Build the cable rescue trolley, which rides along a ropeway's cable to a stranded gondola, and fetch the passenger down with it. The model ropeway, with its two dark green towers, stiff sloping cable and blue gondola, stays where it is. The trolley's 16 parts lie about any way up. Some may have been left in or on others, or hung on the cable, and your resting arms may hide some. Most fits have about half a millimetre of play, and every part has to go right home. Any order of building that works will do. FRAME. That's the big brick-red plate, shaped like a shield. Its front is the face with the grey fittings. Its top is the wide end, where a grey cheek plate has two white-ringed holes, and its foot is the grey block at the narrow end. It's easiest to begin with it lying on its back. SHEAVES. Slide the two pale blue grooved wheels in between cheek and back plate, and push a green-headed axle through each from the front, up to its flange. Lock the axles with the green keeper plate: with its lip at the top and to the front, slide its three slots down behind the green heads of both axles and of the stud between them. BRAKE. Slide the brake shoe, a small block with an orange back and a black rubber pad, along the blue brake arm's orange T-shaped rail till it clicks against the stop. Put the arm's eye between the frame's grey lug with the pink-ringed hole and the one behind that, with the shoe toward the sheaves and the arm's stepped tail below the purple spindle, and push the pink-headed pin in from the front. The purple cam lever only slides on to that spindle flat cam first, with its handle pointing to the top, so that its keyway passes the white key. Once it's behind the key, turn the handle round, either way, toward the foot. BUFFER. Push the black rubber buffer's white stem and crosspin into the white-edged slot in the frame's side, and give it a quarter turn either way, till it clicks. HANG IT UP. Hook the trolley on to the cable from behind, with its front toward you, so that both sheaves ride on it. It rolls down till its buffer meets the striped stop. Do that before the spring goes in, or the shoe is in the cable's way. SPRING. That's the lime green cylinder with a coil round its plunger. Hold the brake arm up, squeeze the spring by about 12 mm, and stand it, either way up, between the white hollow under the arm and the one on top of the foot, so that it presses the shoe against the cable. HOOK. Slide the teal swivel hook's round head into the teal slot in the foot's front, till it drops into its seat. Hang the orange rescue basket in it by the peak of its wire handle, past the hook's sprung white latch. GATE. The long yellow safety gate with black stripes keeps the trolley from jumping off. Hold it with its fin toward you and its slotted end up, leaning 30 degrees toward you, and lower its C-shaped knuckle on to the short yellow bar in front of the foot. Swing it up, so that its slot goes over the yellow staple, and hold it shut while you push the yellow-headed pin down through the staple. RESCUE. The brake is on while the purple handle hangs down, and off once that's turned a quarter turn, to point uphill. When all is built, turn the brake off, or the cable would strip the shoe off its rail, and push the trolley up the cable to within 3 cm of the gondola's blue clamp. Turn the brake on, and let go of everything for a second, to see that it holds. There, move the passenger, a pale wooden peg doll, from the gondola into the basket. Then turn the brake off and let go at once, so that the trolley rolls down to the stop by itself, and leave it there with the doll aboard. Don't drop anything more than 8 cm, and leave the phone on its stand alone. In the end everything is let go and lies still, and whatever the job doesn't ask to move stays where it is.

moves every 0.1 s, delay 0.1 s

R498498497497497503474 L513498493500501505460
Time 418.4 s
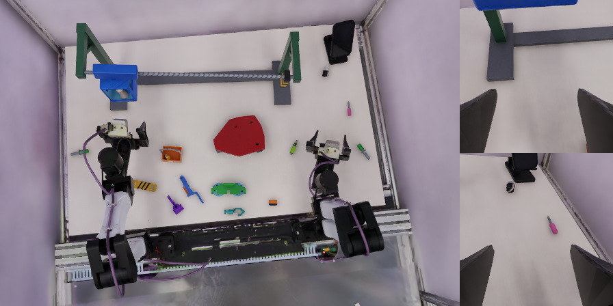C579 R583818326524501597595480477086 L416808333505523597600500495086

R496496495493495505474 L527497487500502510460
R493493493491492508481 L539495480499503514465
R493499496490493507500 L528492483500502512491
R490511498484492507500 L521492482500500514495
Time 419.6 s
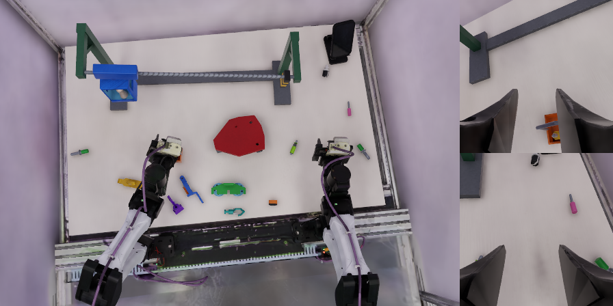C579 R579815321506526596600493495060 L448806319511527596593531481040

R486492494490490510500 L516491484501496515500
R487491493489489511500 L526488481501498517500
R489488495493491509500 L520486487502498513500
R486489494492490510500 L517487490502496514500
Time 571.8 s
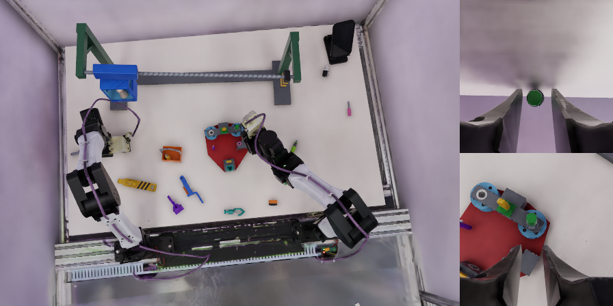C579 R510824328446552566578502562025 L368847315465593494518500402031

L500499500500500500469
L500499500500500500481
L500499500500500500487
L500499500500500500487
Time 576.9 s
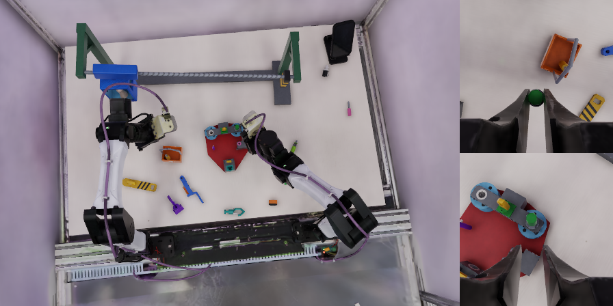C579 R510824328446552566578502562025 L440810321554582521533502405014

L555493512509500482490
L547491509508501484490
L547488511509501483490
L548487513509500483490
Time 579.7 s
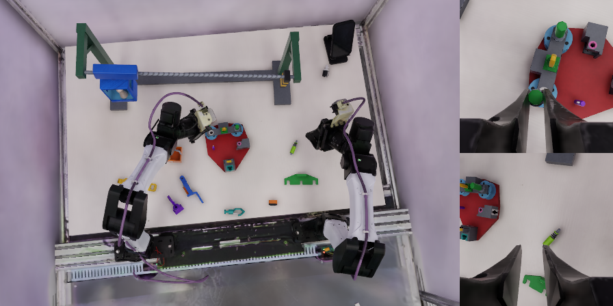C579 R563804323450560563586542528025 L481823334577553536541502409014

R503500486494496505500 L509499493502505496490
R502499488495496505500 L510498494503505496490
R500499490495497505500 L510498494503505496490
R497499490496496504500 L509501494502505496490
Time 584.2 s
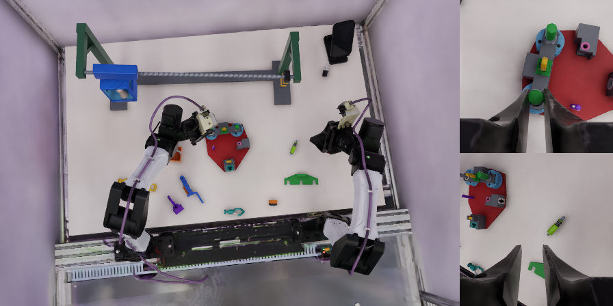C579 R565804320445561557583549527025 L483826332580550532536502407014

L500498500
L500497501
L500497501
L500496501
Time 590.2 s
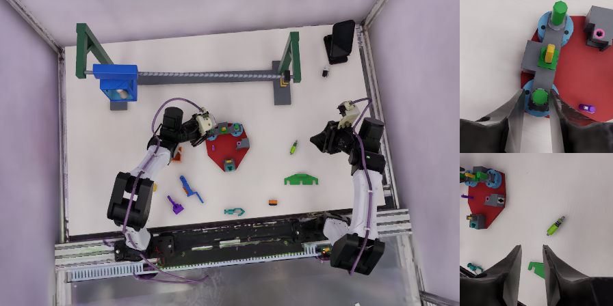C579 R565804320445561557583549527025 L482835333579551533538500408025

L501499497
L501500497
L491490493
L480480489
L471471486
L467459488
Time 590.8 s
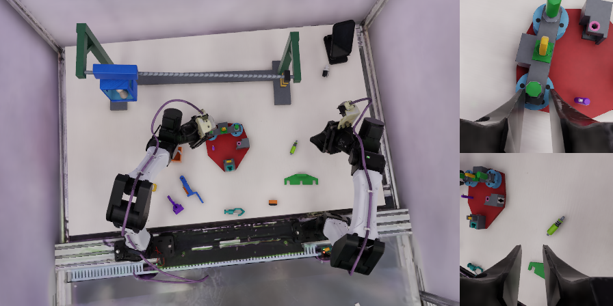C579 R565804320445561557583549527025 L478835330578555532538499408025

L479462493502502496500
L493473493501504495500
L503485495500505495500
L505489498500504495500
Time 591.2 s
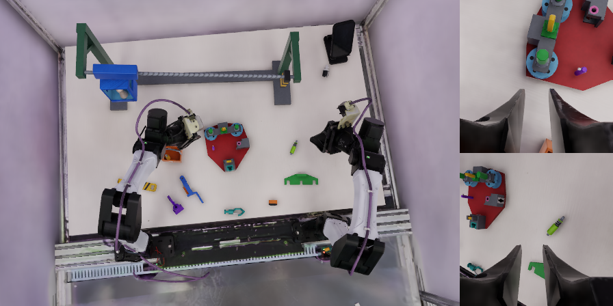C579 R565804320445561557583549527025 L471829329576555534540500408025

L506487501502503494500
L507486503503503494500
L506486503503503495500
L505488504503502496500
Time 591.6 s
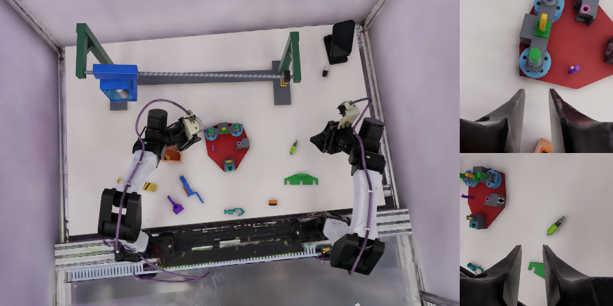C579 R565804320445561557583549527025 L472828327578554531538498408025

L503489506503501497500
L502490506503500498500
L501492507503499499500
L499495505
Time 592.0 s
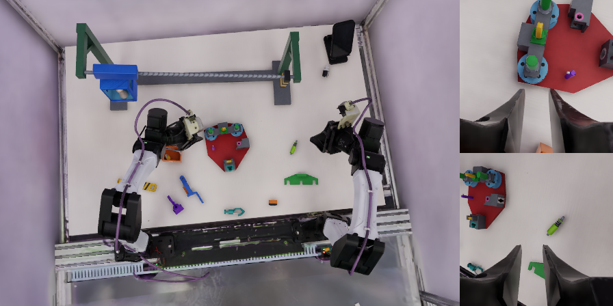C579 R565804320445561557583549527025 L473826328580551530536498407025

L499498502
L499499501
L499499501
hold
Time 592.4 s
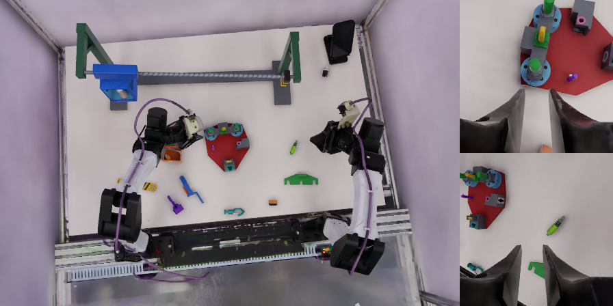C579 R565804320445561557583549527025 L473826328581550531536499407025

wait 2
L498501500
L498502500
L498502500
L498502500
L499502500
L499502500
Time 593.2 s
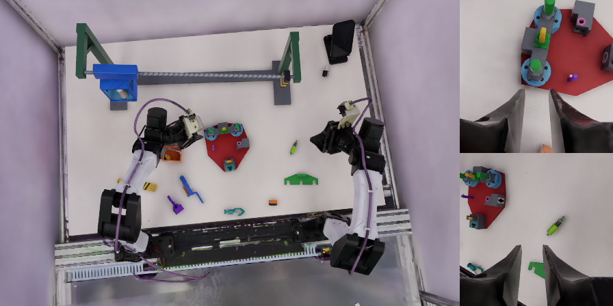C579 R565804320445561557583549527025 L473825328581550531537499407025

hold
R501506495502493497507
R501512490504486494507
R501518485506479492506
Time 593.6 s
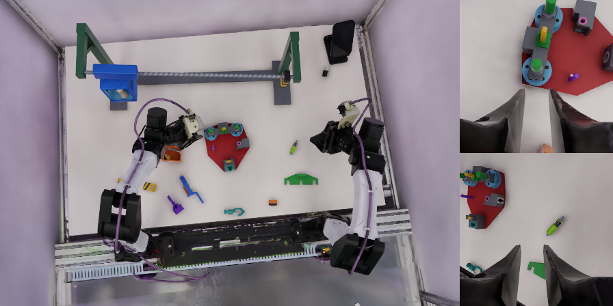C579 R566804320445561557583546530031 L473825329580551532537500407025

R499521480507475492500
R497522477507472493500
R496524475507471493500
R495526473506470493500
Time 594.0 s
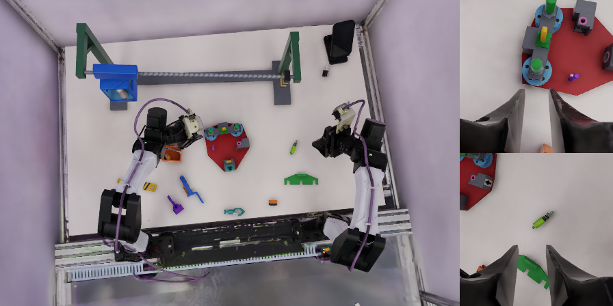C579 R568808317442563551580536547032 L473825329580551532537500407025

R494526472505470494500
R494525471506470494500
R494524471506470495500
R493524471506470495500
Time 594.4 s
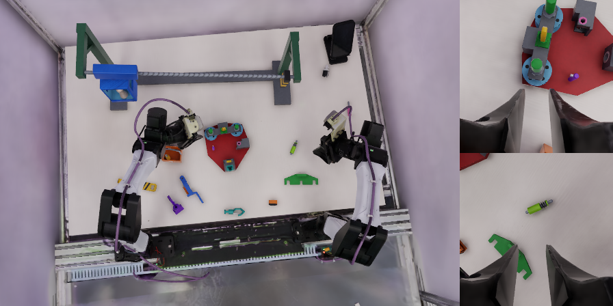C579 R569815313437567539569525568032 L473825329580551532537500407025

R493524471505470495500
R493524470505470495500
R493524470505470495500
R494524468504471494500
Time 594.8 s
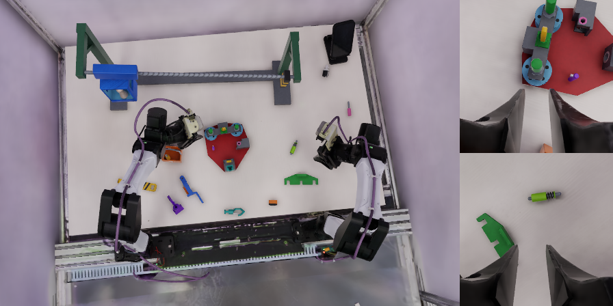C579 R569820308433569528550513585032 L473825329580551532537500407025

R496525468503471493500
R496519472501478495500
R496518473500479495500
R495517473499481496500
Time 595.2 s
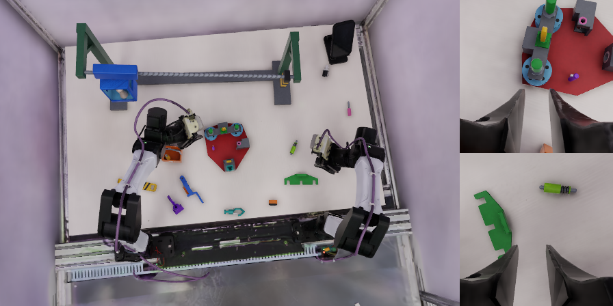C579 R570826304434573518529503596032 L473825329580551532537500407025

R494518473499481496500
R494515475497485498500
R494513476497487498500
R494512477496488499500
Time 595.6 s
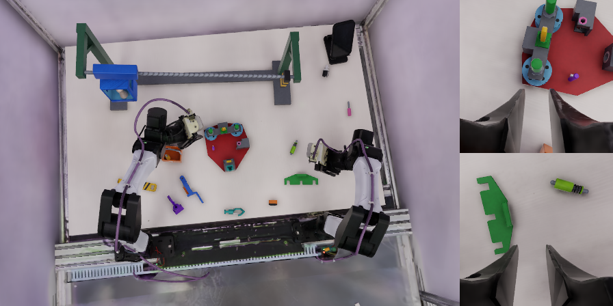C579 R570829302436575513517498598032 L473825329580551532537500407025

R494513475496488499500
R494512475496487498500
R494513475496487498500
R493510476495489499500
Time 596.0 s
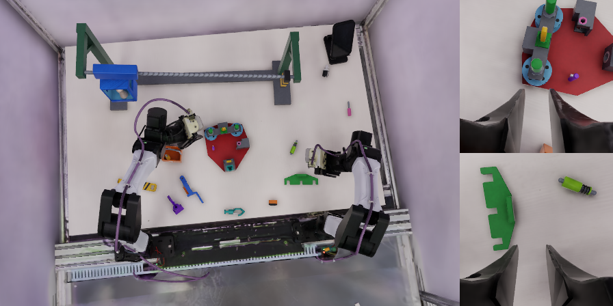C579 R571831300438578509507494600032 L473825329580551532537500407025

R493508478494492500500
R494506480494495501500
R493505480493496502500
R493505480493497502500
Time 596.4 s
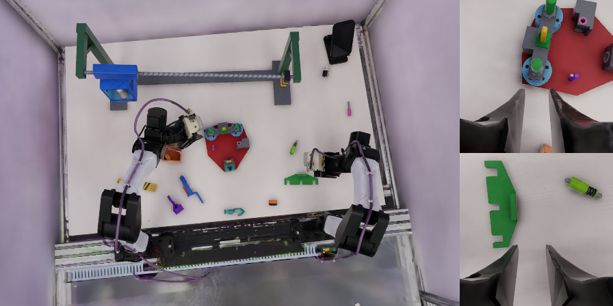C579 R571832300439579508503493600032 L473825329580551532537500407025

R493505480493497502500
R493504482493498502500
R495501488496498502500
R497500494
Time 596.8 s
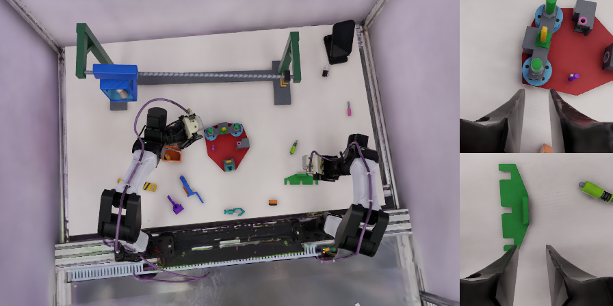C579 R570833296438578502501498600032 L473825329580551532537500407025

R499500498
hold
hold
hold
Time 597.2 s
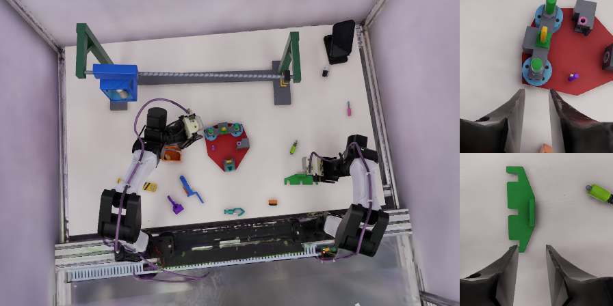C579 R569833294437578501500499600032 L473825329580551532537500407025

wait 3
R494509502501501501492
R489516502502501501492
R485521503502501501494
R486517508504501501500
R489512513505503502500
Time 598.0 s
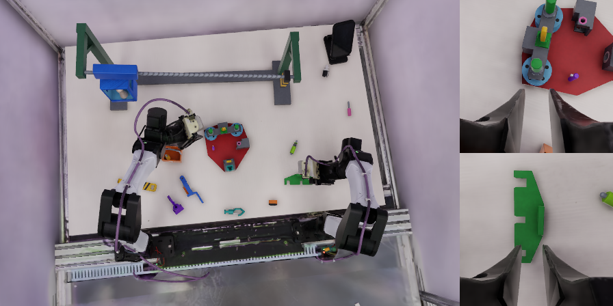C579 R566838292437578498498501600024 L473825329580551532537499407025

R491510513504503502500
R491509512503503502500
R491508510502503502500
R492507509502503502500
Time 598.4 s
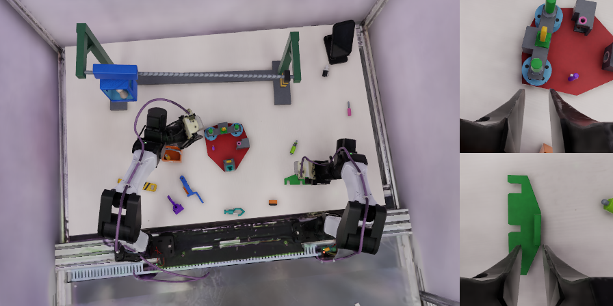C579 R564842293438578500498499600024 L473825329580551532537499407025

R492506509502503502500
R492507508502503502500
R492505508502502502500
R494502508502502502500
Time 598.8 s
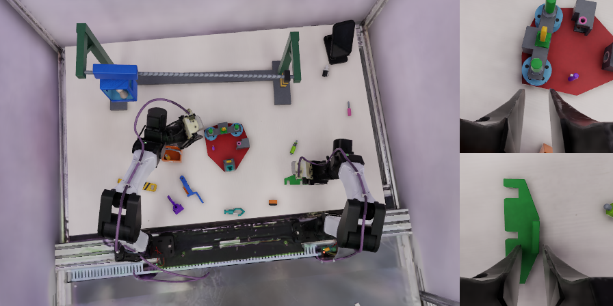C579 R563845294438578501499498600024 L473825329580551532537499407025

R495501507502502502500
R497501506502502502500
R497501506502501502500
R497501506
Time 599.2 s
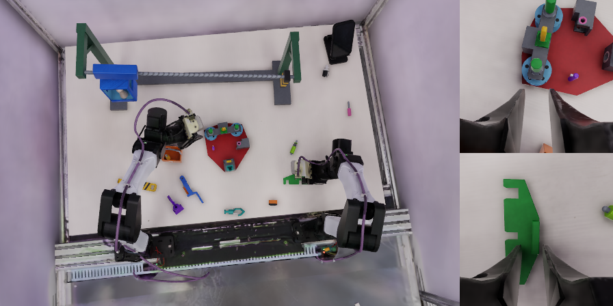C579 R562845294437578501500498600024 L473825329580551532537499407025

R498501506
R499501504
R499502503
R500502503
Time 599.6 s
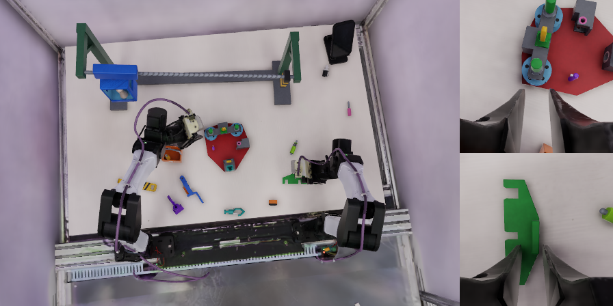C579 R562845294436577501500498600024 L473825329580551532537499407025

R500502503
R500502502
R500502502
R501500502
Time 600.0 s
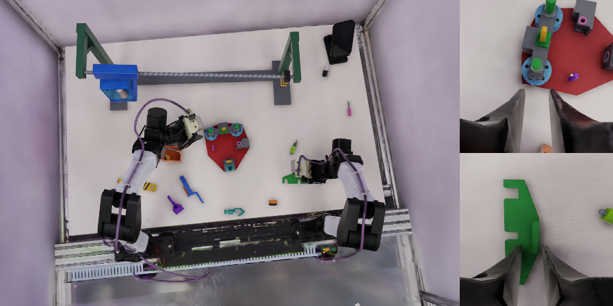C579 R561845294435576502500498600024 L473825329580551532537499407025

R502498501
R502498501
R502498501
R502498502
R502498502
R502498502
R502498502
R502498502
R502498502
R502498502501500499476
R502498502501500499476
R503499502501500499485
R503499501500500499494
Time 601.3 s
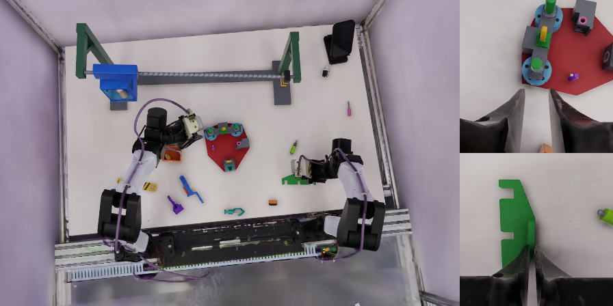C579 R561844295435576502501498600007 L473825329580551532537499407025

R503499501500500499494
R502499501500500499494
R502499501
R502499501
R502499501
R502499501
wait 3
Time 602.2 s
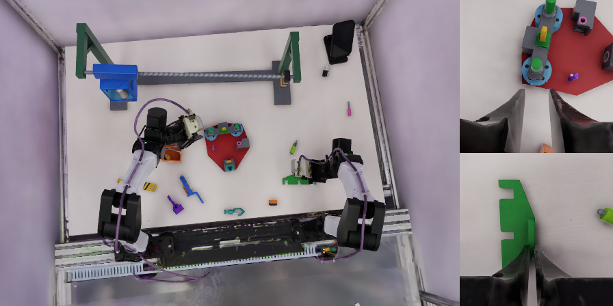C579 R562844295436576502500498600007 L473825329580551532537499407025

hold
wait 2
R498485501
R496470502
R494457502501500500494
